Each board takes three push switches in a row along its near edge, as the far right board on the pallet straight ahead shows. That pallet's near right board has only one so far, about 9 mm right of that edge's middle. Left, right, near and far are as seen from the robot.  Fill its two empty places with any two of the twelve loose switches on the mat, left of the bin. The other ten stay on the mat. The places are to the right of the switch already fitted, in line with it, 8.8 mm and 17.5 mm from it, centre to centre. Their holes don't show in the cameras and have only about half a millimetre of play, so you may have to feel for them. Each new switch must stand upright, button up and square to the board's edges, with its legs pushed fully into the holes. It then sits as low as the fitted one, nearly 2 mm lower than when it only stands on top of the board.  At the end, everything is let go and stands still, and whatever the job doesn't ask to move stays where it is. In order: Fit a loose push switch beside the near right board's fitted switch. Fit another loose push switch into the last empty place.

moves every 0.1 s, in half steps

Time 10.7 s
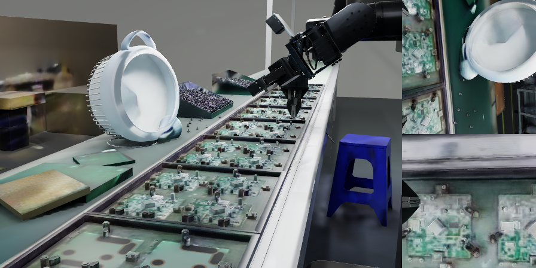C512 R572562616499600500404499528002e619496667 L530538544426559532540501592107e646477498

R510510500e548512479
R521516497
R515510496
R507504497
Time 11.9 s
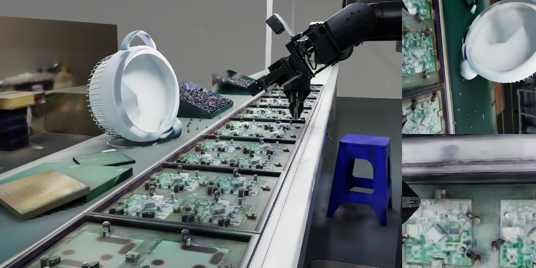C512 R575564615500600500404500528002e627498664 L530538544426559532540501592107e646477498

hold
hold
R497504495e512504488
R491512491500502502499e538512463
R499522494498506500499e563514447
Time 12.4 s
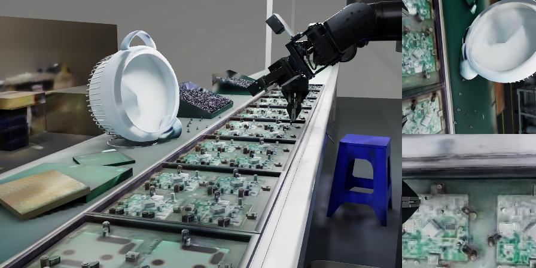C512 R573565614498600500404499528002e630499661 L530538544426559532540501592107e646477498

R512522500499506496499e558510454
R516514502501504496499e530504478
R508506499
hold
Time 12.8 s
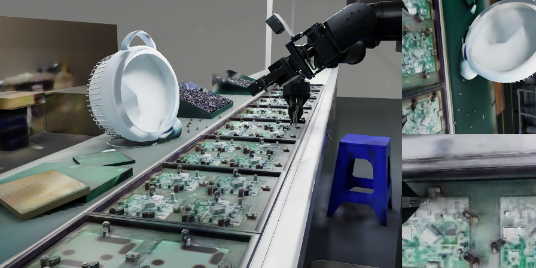C512 R574567615500600500405500530002e637500656 L530538544426559532540501592107e646477498

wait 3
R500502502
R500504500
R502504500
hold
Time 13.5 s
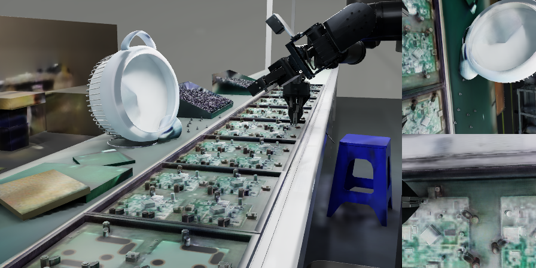C512 R574568615500600500405500530002e637500655 L530538544426559532540501592107e646477498

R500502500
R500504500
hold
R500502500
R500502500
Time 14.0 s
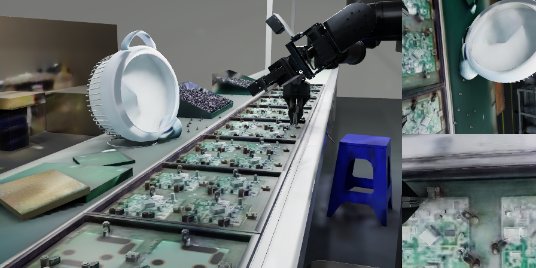C512 R574568615500600500405500530002e637500655 L530538544426559532540501592107e646477498

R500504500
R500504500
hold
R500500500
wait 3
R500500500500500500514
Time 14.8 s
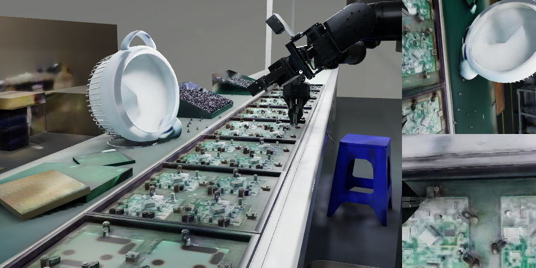C512 R574569615500600500405500530003e637500655 L530538544426559532540501592107e646477498

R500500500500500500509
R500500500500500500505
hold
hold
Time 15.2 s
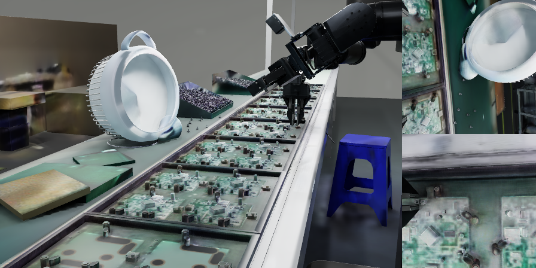C512 R574569615500600500405500530009e637500655 L530538544426559532540501592107e646477498

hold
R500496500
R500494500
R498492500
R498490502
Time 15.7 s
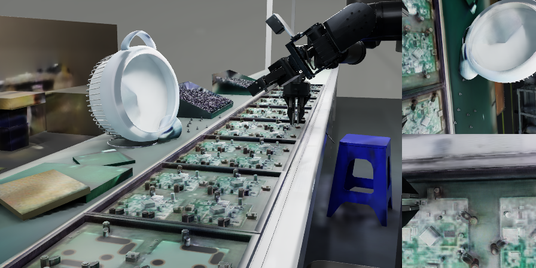C512 R574567614500600500405500530009e637500655 L530538544426559532540501592107e646477498

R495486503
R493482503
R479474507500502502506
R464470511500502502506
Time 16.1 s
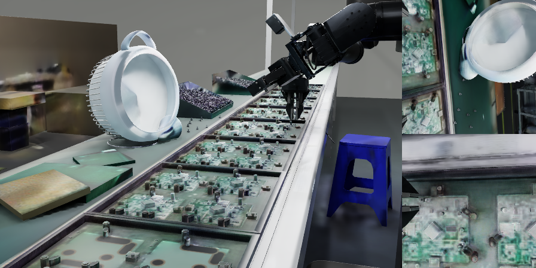C512 R573563615501600499405501530012e634500656 L530538544426559532540501592107e646477498

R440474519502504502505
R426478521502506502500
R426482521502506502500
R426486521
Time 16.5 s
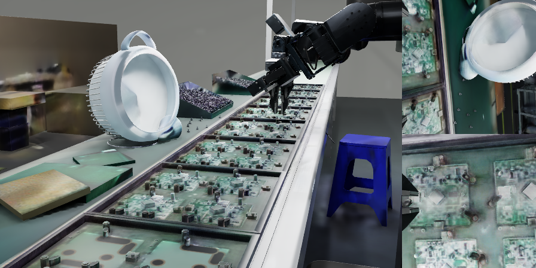C512 R560560618501600500406501533015e625501656 L530538544426559532540501592107e646477498

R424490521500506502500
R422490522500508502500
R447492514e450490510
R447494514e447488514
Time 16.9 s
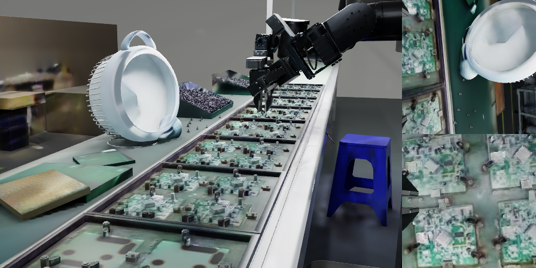C512 R548559621501600499407502537015e616500656 L530538544426559532540501592107e646477498

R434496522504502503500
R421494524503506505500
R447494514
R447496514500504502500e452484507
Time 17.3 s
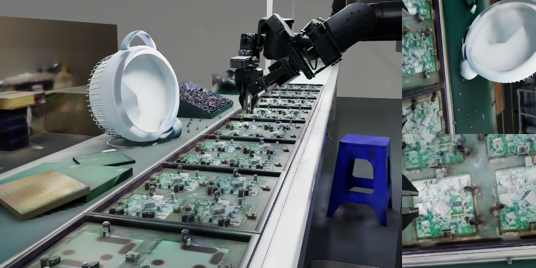C512 R537559624501600499408501539015e607498655 L530538544426559532540501592107e646477498

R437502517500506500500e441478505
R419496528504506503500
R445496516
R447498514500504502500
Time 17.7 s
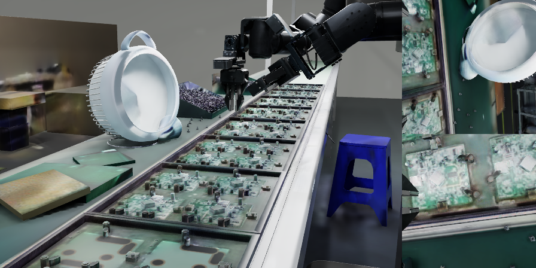C512 R526560627501600500409501542015e597495655 L530538544426559532540501592107e646477498

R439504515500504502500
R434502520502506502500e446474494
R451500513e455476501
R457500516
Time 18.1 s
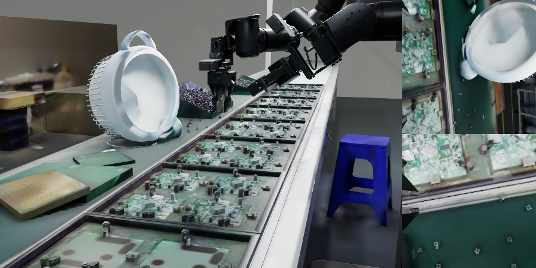C512 R515561630501600500410501544015e589491653 L530538544426559532540501592107e646477498

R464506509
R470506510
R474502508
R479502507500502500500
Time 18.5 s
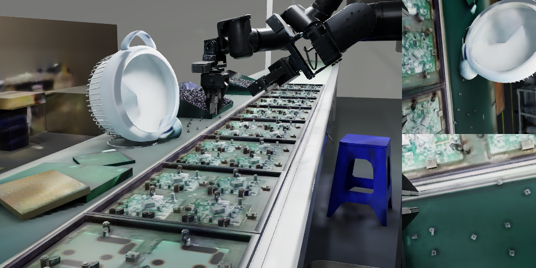C512 R510563632501600500410501544015e585489651 L530538544426559532540501592107e646477498

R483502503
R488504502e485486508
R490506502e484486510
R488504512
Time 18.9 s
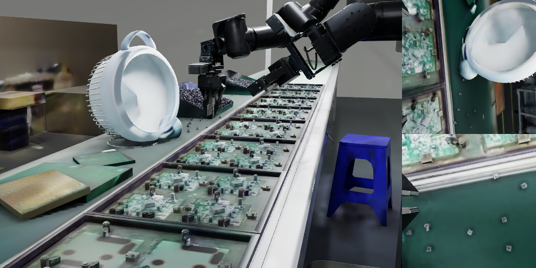C512 R508564632501600499411501545015e582487650 L530538544426559532540501592107e646477498

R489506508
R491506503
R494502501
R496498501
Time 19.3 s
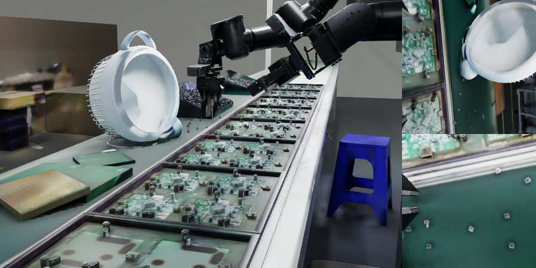C512 R507565632501600500410501545015e581487650 L530538544426559532540501592107e646477498

R498498502
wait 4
R489488504498500502500
R479476507
R462480512495500503500
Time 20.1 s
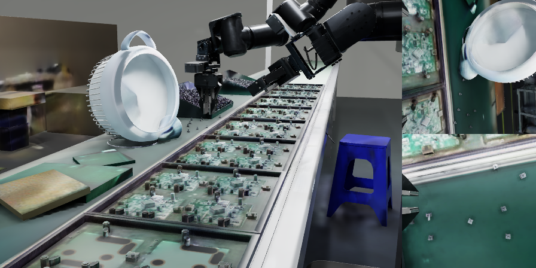C512 R504563633500600498410501544015e580485650 L530538544426559532540501592107e646477498

R453490513493498503500
R458492512
R473492506498500502500
R479500503e481482503
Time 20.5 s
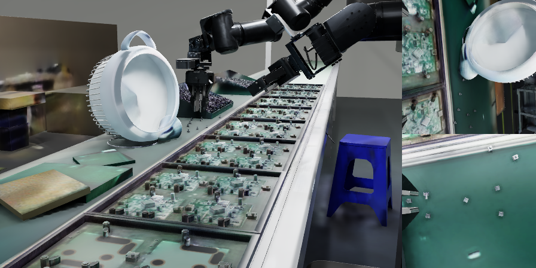C512 R497562635499600495410501544015e575482649 L530538544426559532540501592107e646477498

R481508505498500502500e482480501
R478504513
R483504505
R488504500498498502500
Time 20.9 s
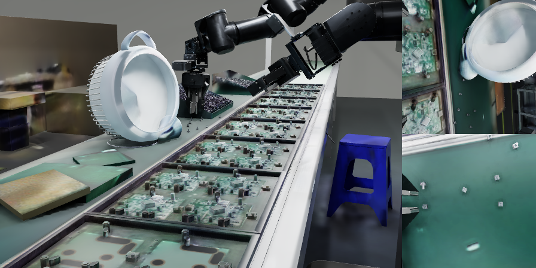C512 R494563636497600494410500543015e572479648 L530538544426559532540501592107e646477498

R492500499
R496506501
R495510503
R496510499e485484494
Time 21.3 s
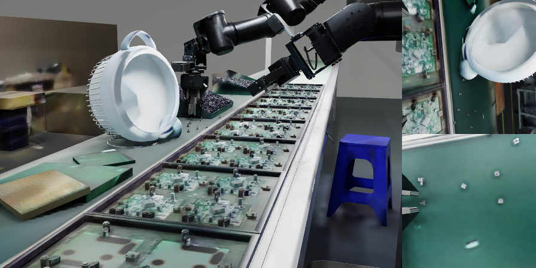C512 R493565636497600493410500543015e571478647 L530538544426559532540501592107e646477498

R496506497e486484500
R497500508
R499500508
R501500504
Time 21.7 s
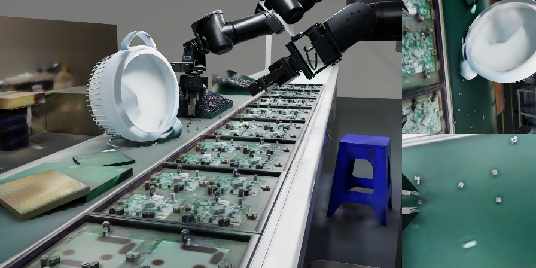C512 R492565636497600493410500543015e570476647 L530538544426559532540501592107e646477498

hold
hold
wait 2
R500508498e495494495
R500518498500504498500e485486490
